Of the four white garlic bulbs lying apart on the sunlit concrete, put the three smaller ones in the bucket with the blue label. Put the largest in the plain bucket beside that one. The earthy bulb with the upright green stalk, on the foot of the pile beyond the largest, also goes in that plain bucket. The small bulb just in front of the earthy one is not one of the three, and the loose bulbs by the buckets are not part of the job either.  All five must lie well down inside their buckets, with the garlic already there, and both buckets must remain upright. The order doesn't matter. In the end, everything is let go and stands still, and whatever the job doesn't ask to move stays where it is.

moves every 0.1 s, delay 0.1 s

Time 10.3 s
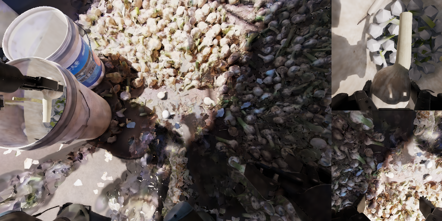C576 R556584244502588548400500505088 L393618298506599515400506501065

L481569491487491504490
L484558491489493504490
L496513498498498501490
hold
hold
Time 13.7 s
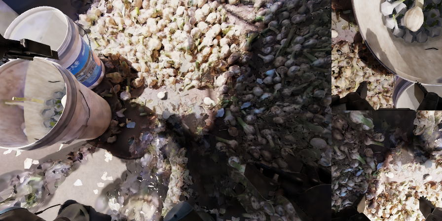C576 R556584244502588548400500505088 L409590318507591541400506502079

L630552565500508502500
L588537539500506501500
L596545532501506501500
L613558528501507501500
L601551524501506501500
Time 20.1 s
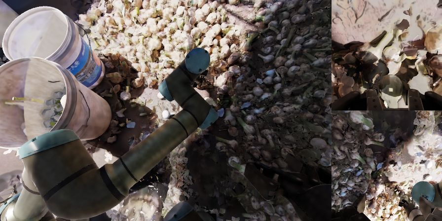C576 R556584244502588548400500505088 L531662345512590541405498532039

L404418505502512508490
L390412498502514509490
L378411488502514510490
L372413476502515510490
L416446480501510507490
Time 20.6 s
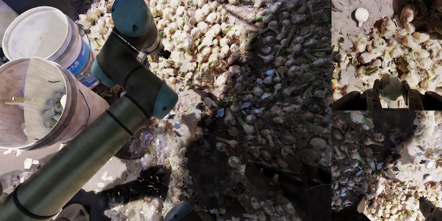C576 R556584244502588548400500505088 L487625346509590542414486549039

L417451474501510507490
L408453463500511508490
L375440444501515510490
L387451438501514509490
L400463437501513509490
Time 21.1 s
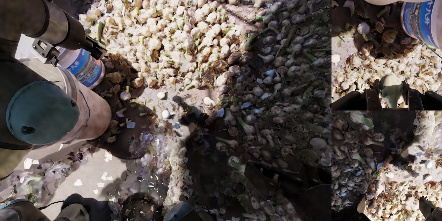C576 R556584244502588548400500505088 L435595328505590543429473566039

L416473440500512508490
L433482448500510507490
L452489459500507505490
L471495474500504503490
L487499489
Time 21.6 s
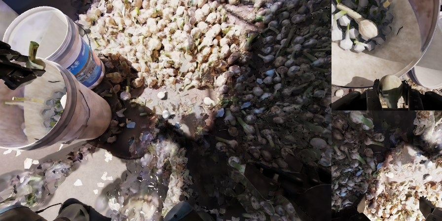C576 R556584244502588548400500505088 L402584304502590543444465575039

L497501498
hold
hold
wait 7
L493520496496502502490
L475569485486505506490
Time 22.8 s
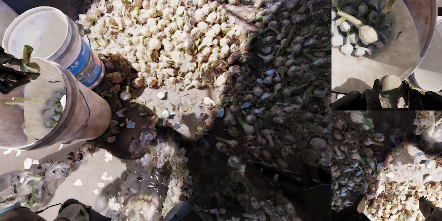C576 R556584244502588548400500505088 L400584302502590543445465576039

L452625463473509510490
L461597469479507508490
L458599454476508506490
L458595444475508503490
L464582450478506502490
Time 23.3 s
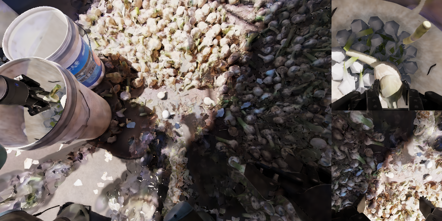C576 R556584244502588548400500505088 L383627288494599511458487590039

L480544468488503500490
L493515489496501500490
L494513491497501500490
hold
hold
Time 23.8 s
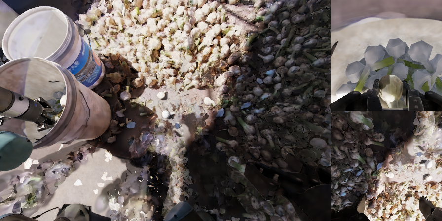C576 R556584244502588548400500505088 L375644276493600495462502592039

hold
L500500499500500500521
L500499499500500500521
L500499499500500500521
L500499500500500500513
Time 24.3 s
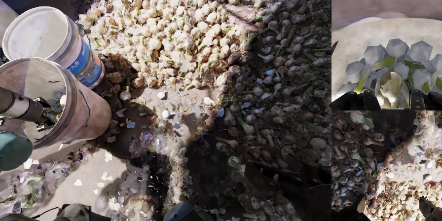C576 R556584244502588548400500505088 L375644276493600495462502592053

hold
hold
hold
L511484511504499498500
L539445535512496494500
L573394557522494487500
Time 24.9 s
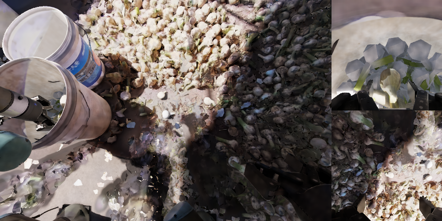C576 R556584244502588548400500505088 L378641278495600498461500592060

L558416542517495490500
L562402532518496487500
L563396523517496485500
L555408519515497487500
L531448506508498492500
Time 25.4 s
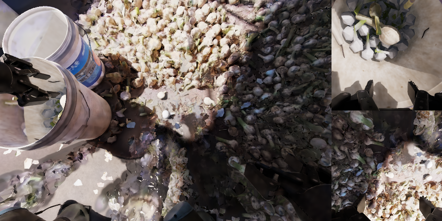C576 R556584244502588548400500505088 L408594296514595528452482586060

L510482501503499497500
L508485502503499497500
hold
hold
hold
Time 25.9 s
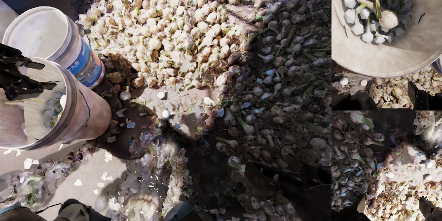C576 R556584244502588548400500505088 L413586297519593533450480584060

hold
L504504504499500500500
L518515514497499500500
L539533528493497501500
L561553539490495501500
L577571545488493502500
L589589544487493503500
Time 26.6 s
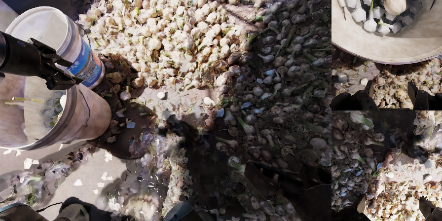C576 R556584244502588548400500505088 L424595305517595527447486584060

L596603538487492505500
L597613528487492506500
L593616517488492507500
L583614506489492507500
L569602498492493507500
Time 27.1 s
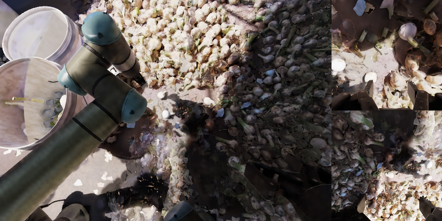C576 R556584244502588548400500505088 L470646321507600507437499577060

L551582494494495506500
L532553495497497504500
L514525498
L503507500
hold
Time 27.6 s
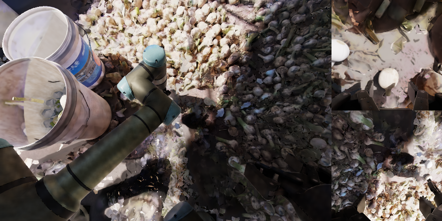C576 R556584244502588548400500505088 L488674319500600500432500573060

hold
hold
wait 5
L500505500500500500506
L501509499500500500506
L501513499500500500505
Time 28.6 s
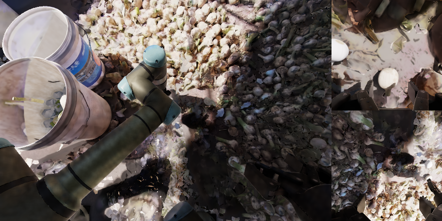C576 R556584244502588548400500505088 L488675319500600500432500573063

L500513499
L500513499
L500513498
L500509498
L500508498
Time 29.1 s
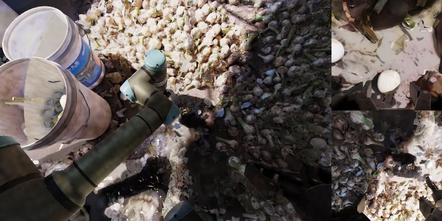C576 R556584244502588548400500505088 L488680319500600500432500573066

L500508499
L500509499
L501509499
L500508499
L500508499
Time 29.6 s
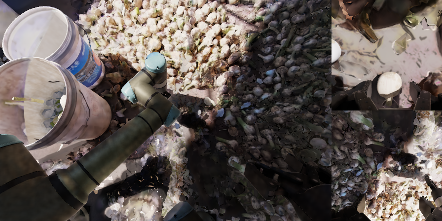C576 R556584244502588548400500505088 L488683319500600500432500573066

L500506499
L500505499
L500505499
L500504499499500500460
L500503499499500500460
